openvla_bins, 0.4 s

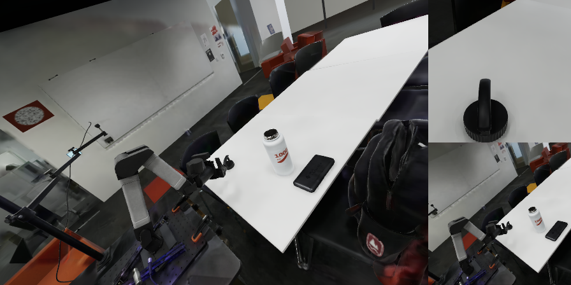R 29 151 859, 46 -33 82, 82 -19 -54, 74. Camera 618, -47 -76 -45

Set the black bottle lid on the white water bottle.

126 131 131 127 127 127 255
